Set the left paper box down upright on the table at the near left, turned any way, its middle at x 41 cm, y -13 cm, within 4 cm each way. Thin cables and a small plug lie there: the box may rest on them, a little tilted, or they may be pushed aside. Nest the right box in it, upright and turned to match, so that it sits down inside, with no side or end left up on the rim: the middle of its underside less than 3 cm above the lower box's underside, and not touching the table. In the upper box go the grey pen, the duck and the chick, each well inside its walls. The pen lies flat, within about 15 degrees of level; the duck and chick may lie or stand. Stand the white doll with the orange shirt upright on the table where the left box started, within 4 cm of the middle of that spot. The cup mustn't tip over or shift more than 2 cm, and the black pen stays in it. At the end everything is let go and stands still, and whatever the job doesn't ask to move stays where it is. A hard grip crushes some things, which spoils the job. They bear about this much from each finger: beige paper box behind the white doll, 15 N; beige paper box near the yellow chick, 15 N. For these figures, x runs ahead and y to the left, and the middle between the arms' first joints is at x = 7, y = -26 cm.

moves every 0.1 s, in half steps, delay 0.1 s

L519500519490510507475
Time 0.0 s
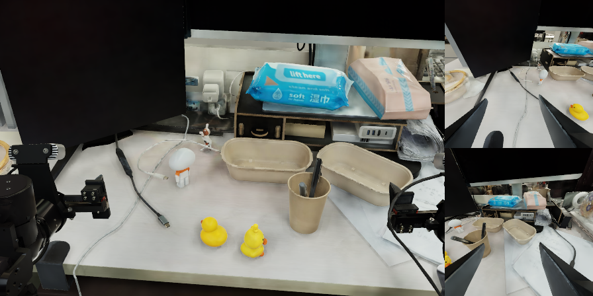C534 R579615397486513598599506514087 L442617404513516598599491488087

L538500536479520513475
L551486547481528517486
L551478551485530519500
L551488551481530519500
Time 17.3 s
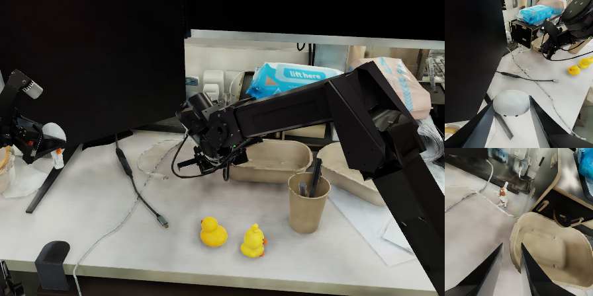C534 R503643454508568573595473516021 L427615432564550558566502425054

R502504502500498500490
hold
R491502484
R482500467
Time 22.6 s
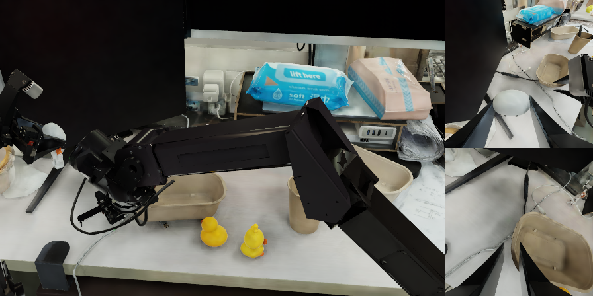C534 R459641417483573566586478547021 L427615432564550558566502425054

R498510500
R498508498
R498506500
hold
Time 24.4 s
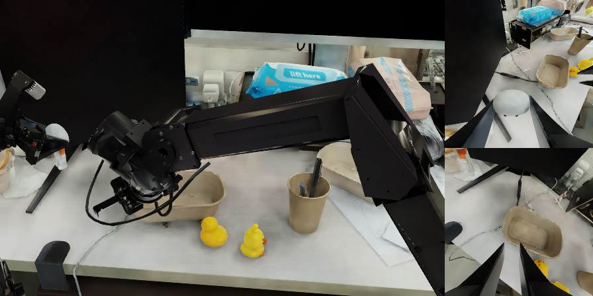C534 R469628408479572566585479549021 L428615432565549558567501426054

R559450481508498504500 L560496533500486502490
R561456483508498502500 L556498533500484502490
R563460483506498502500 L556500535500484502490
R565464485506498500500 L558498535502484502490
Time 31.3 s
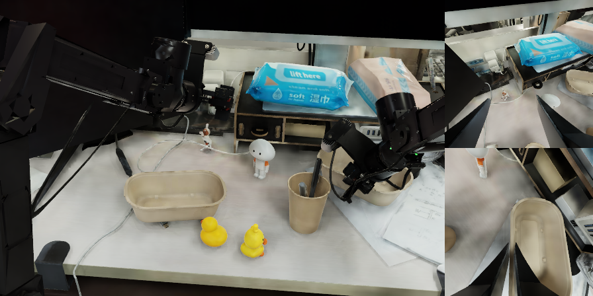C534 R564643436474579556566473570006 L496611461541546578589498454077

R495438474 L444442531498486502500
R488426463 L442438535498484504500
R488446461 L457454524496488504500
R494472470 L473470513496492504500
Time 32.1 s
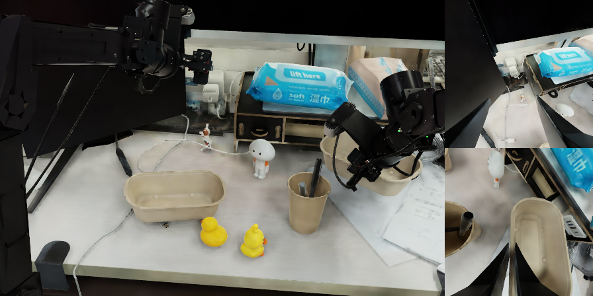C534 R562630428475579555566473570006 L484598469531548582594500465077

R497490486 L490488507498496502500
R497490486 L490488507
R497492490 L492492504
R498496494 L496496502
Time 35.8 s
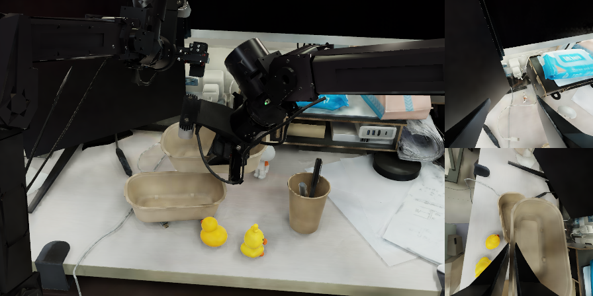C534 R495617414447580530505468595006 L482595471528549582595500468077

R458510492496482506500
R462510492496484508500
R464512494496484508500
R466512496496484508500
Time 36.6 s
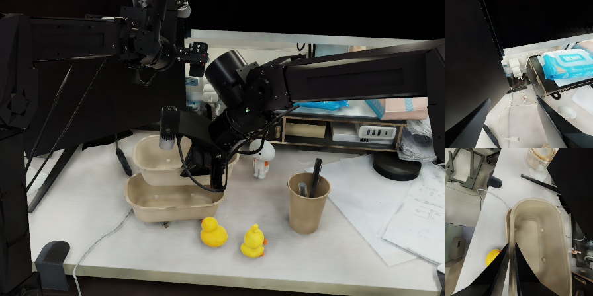C534 R485622412440578517493473596006 L482595471528549582595500468077

R484510497498490506500
R488512499498492506500
R488512501498490506500
R492516498498492506500
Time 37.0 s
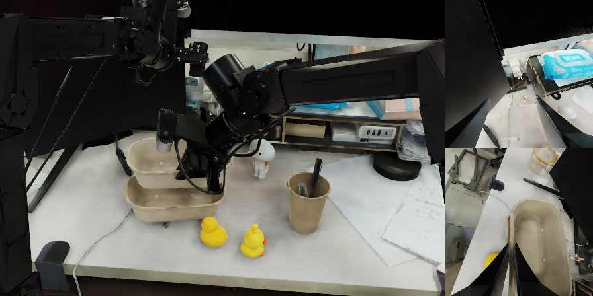C534 R483623412437577515490474596006 L482595471528549582595500468077

R494512498498494504500
R494502498
R496500498
hold
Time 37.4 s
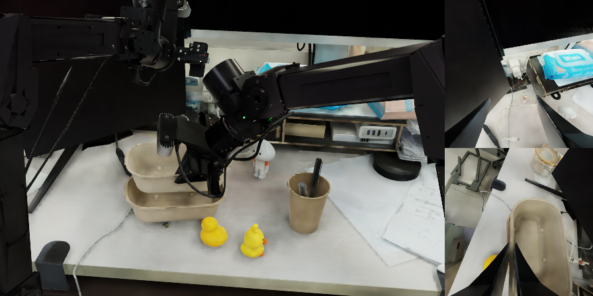C534 R482625412436576513488474596006 L482595471528549582595500468077

hold
hold
hold
hold
hold
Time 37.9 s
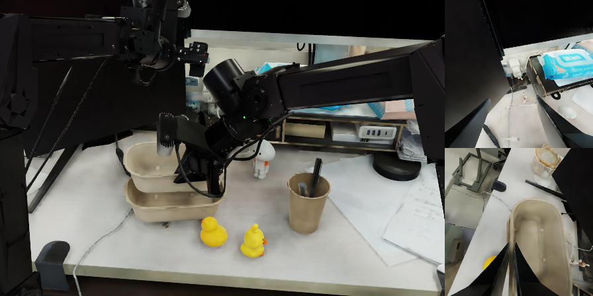C534 R482625412435575512488474596006 L482595471528549582595500468077

hold
R500512502
R498524502
R500532502
R500532500
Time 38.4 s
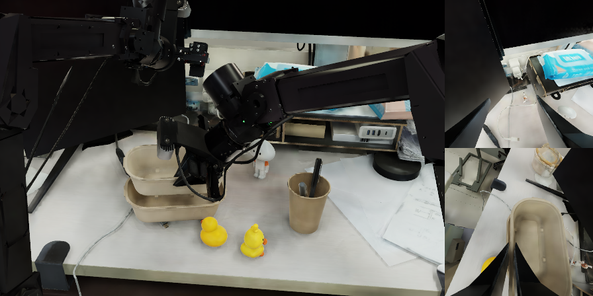C534 R482627412435575512487474596006 L482595471528549582595500468077

R498526500
R496524500
R498514500
R498512500
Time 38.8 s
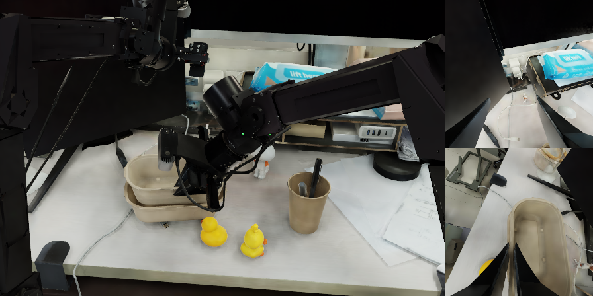C534 R482632412435575512487474596006 L482595471528549582595500468077

R498512500
R500516498
R500516498
R498516500
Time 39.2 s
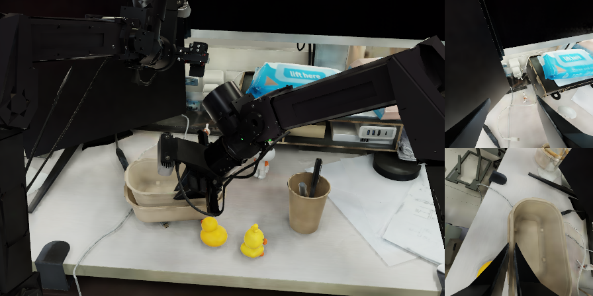C534 R481635412435575512487474596006 L482595471528549582595500468077

R498512500500500498514
R500508498500500498510
R500504498500500498505
hold
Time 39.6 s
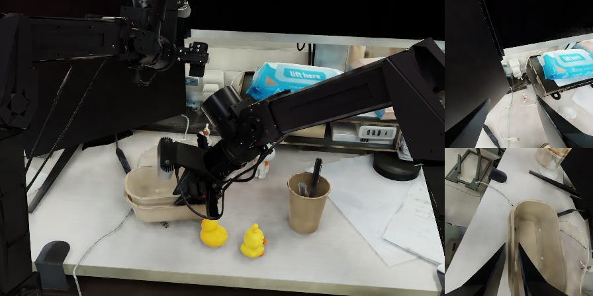C534 R481636412435575511487474596016 L482595471528549582595500468077

hold
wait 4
R510480495
R520458491
R532448494502504500500
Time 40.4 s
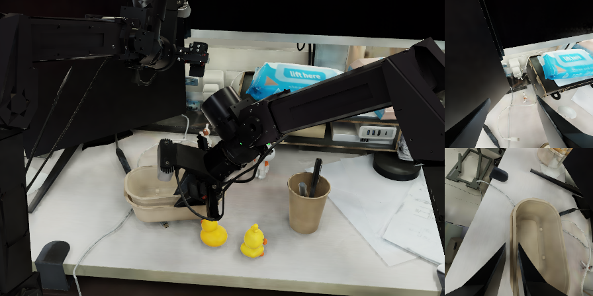C534 R481637412436576511487475596016 L482595471528549582595500468077

R542452500504506502500
R558470507502512498500
R571478512502516498500
R575478518504518498500 L513508477506512500460
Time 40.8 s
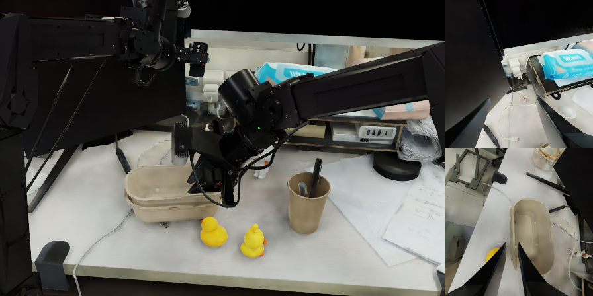C534 R490628411436576515491473596016 L482595471528549582595500468077

R573476518504516500500 L528516454512526499460
R573476518504518500500 L537516442518534499468
R573476514502516500500 L543506444522538499488
R573478514502518500500 L543506444524536499500
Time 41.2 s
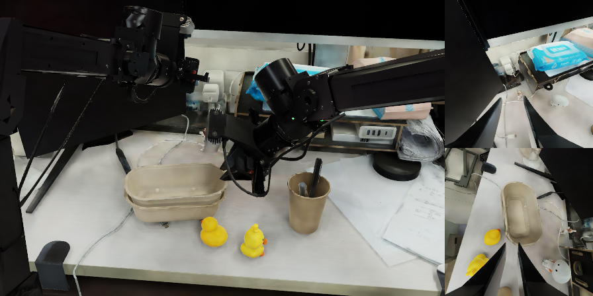C534 R504623415439576524502471596016 L485600463540545580589502454035

R573478514502518500500 L543510444522536499500
R575480516500518500500 L543512444522536499500
R575480516500518500500 L543512444522534499500
R573482514500518500500 L543512442522532499500
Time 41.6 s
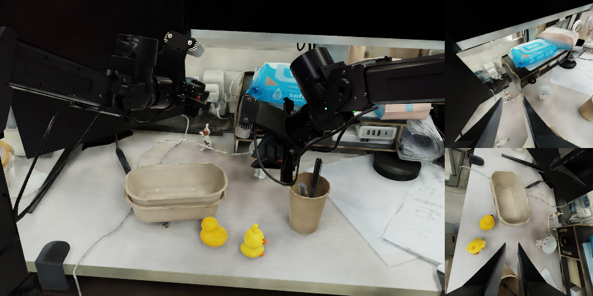C534 R515620418442575531511470595016 L492603454555537574578507438034

R571484512500516500500 L543512442520532499500
R571486512498516502500 L543514444520532501500
R571486512498516502500 L543516444520530501500
R565488511498516502500 L543516442518530501500
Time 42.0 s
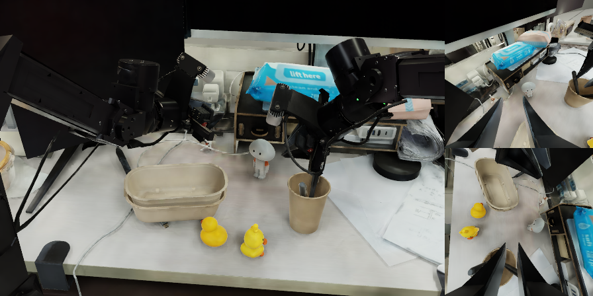C534 R531616422447575539524470592016 L500608442571529564563515424034

R561492509498514502500 L543518442518528499500
R557496509498514502500 L541520444516526499500
R552496507498512504500 L539522446514526501500
R551498509498512504500 L535518450514524501500
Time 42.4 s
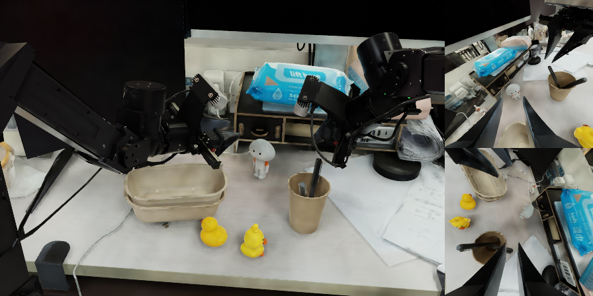C534 R543615425451575544534470589016 L508612431581524554549523416034

R546500508498510504500 L533520450514522501500
R542504508498510502500 L532520452512518501500
R538504506498510502500 L530518456510518501500
R536506506498510502500 L528516460510516501500
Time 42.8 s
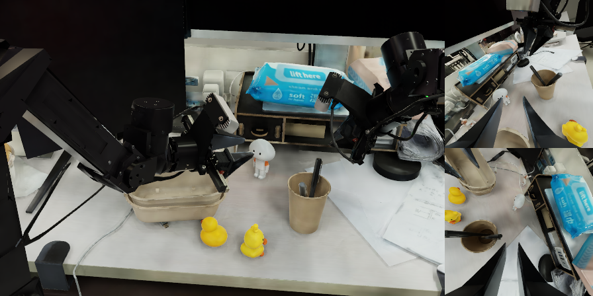C534 R551615427454575547541471587016 L513615423586521546539529412034

R534506506498508504500 L526516461508514502500
R530506506498508504500 L524514463508514502500
R528506507498506504500 L520514465508512502500
R524510507498506504500 L518516467506512502500
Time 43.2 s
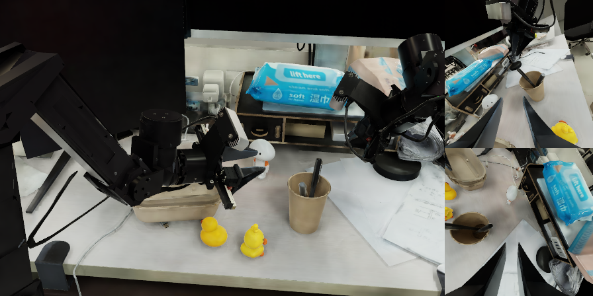C534 R558616429457576549547472584016 L519618416590520538531534411034

R524510507498506504500 L518514469506512502500
R520508507500506502500 L519512471504510502500
R520508507500506502500 L519512471504510502500
R518508507500506502500 L517514473504508502500
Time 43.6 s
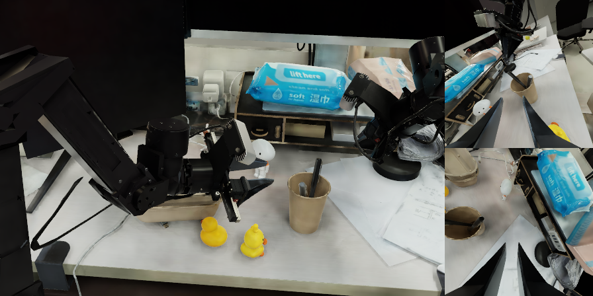C534 R564617431459576551551473582016 L522620411592520532523537410034

R518508507500506502500 L513514475504506502500
R512506505 L507508484
R506504502 L505506490502502502500
L507508490502502502500
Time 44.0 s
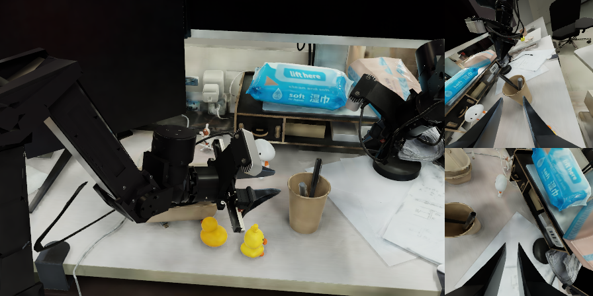C534 R567618432461576552554473580016 L525621407594520529519539410034

L509510487502504502500
L509510489
L509508489504504500500
L510506491
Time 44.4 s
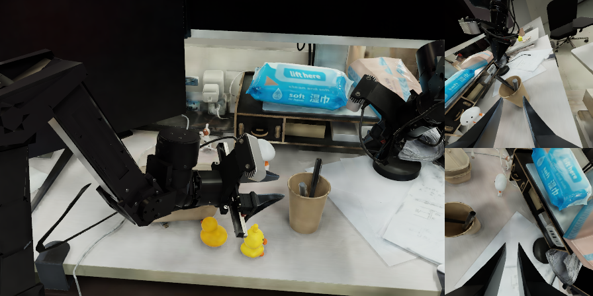C534 R567619432461576552554473580016 L527623405594521527517540410034

L504504494
hold
hold
hold
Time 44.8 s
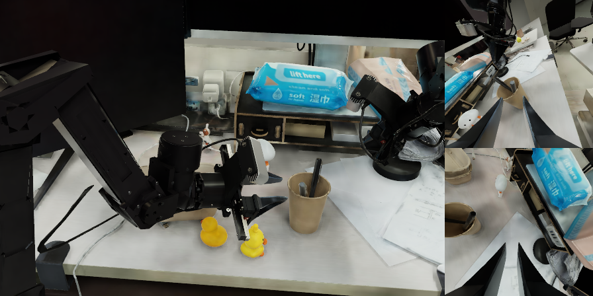C534 R567619432460576552554474580016 L528623404594520526516541410034

hold
hold
hold
hold
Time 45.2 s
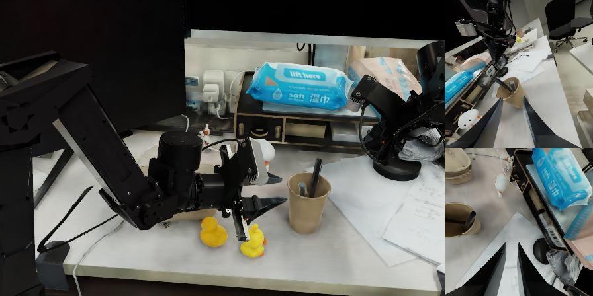C534 R567619432460575552554474580016 L527623404594520526516541410034

hold
L518502507
L539504512
L545506514
L543508514
L533506512
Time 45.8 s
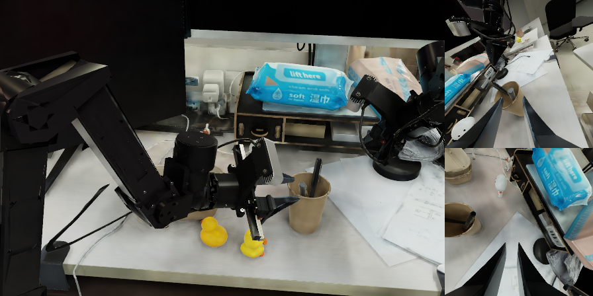C534 R567619432460575552554474580016 L533624405595520526516542411034

L524504509
L514504505498500502466
L508504504498500502466
L502502502498500500480
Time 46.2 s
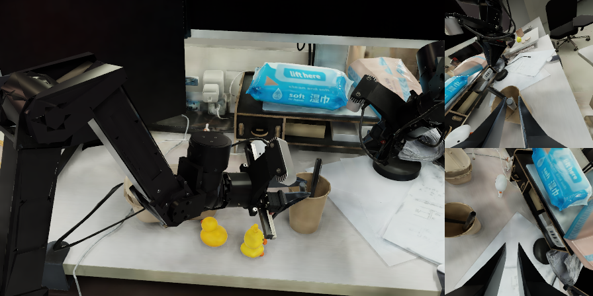C534 R567619432460575552554474580016 L538625407594520526516542411015

L500500500498500500491
L500500500498500500491
L500500500498500500491
L498478494
L495456488
L493420480
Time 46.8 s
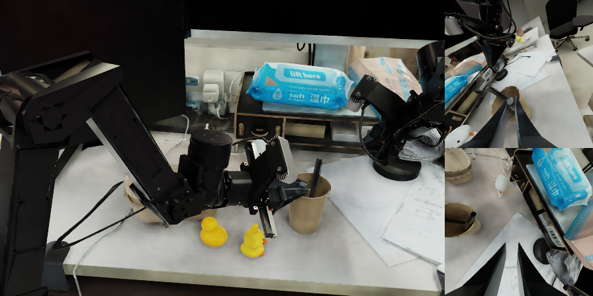C534 R567619432460575552554474580016 L538625407594521526515542410010

L489402475
L489398475
L489404477
L491448486
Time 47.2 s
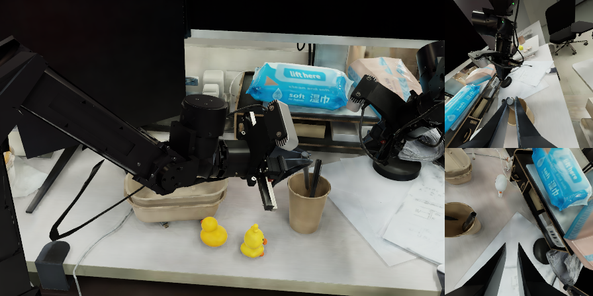C534 R567619432460575552554474580016 L537607403595519526516542411010

L496482494
L498504500
hold
hold
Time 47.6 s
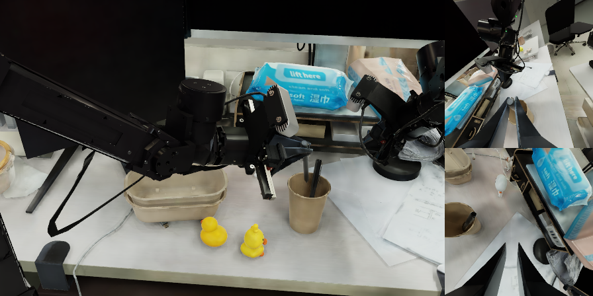C534 R567619432460575552554474580016 L536601401594521526515542410010

L500496500
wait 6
L485482515501492514491
L469466528501484528491
L452476539500480538491
L440508541496480542491
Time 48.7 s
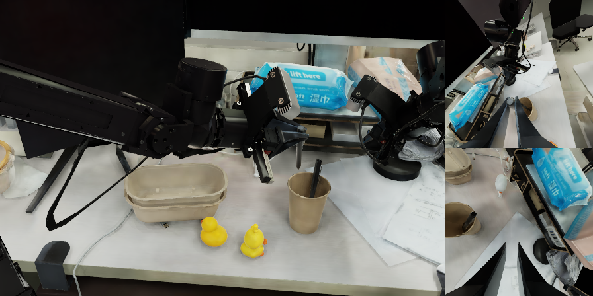C534 R567619432460575552554474580016 L533594404591528532517544412010

L436534539494480546491
L438534535494480544491
L442534535496478542491
L442536535494478540491
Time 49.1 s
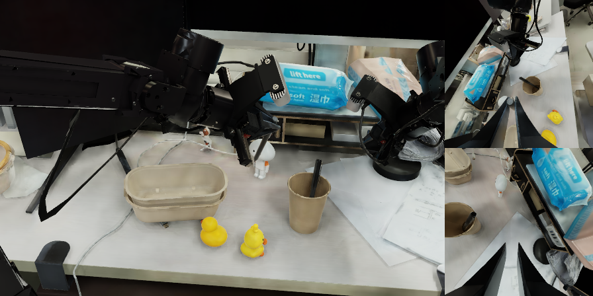C534 R567619432460575552554474580016 L524596411578548541518546413010

L446540535494478540491
L446542533492478540491
L448540531492478540491
L448540531490476541491
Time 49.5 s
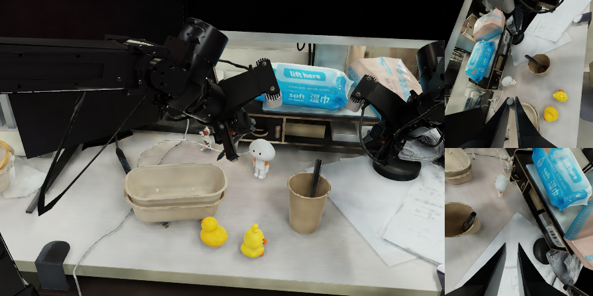C534 R567619432460575552554474580016 L513602418555567550519548414010

L449542529490476541491
L451542529490476541491
L451542527488476539491
L453542524488476539491
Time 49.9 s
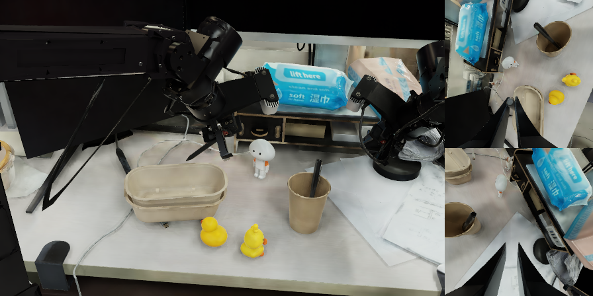C534 R567619432460575552554474580016 L506607423533578553520549415010

L453544522488474539491
L455544520486474541491
L457544518486474539491
L459544516486476539491
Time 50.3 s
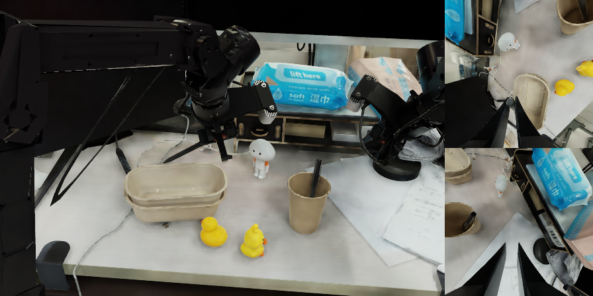C534 R567619432460575552554474580016 L499614429504587550522548415010

L461546512486476539491
L464546508486476539491
L470546502486478537491
L474544497486480535491
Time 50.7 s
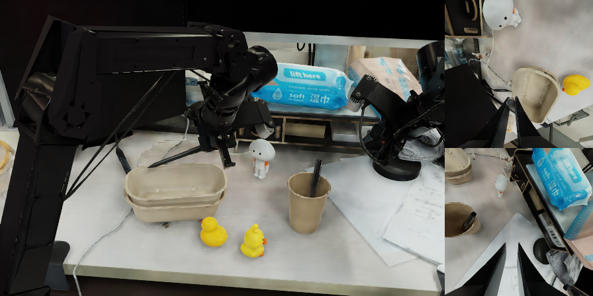C534 R567619432460575552554474580016 L494622433478588542524546415010

L480542495491488524491
L484538493495494514491
L488534495498498508491
L492536498
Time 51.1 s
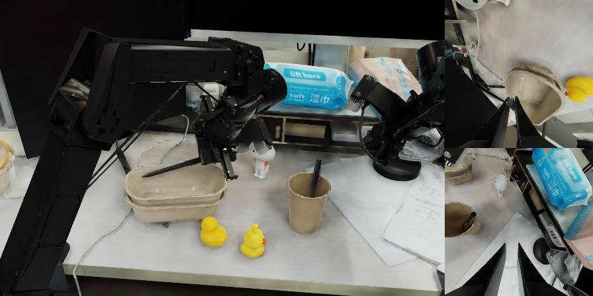C534 R567619432460575552554474580016 L493630433466587536525545414010

L492536498
L492532498
L492520498
L492518498
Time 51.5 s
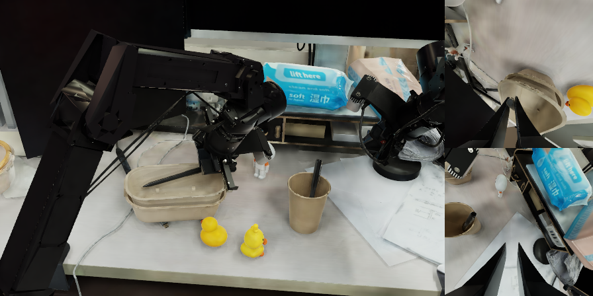C534 R567619432460575552554474580016 L493635433466587536525546415010

L490518497
L490522497
L490520497
L490520497
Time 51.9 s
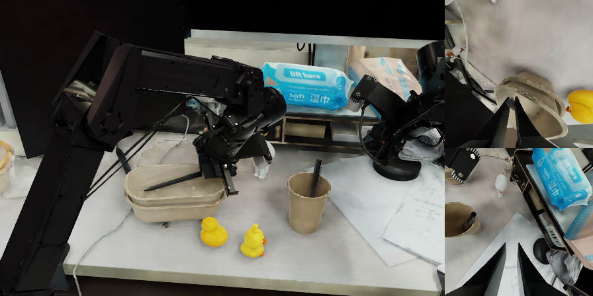C534 R567619432460575552554474580016 L493637433466587536525546415010

L490516497
L490512497498500504514
L490510497498500504511
L490508497498500506508
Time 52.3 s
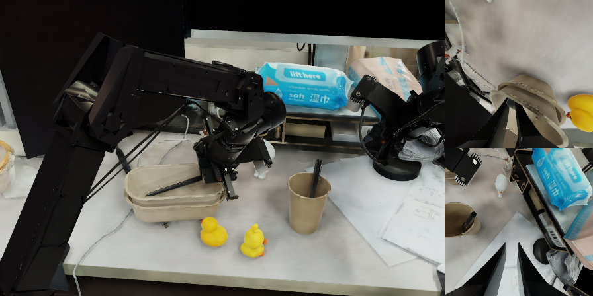C534 R567619432460575552554474580016 L493639433466587537525546415011

L490504497
L488502497496500506500
L490504497496500506500
L490504497496500506500
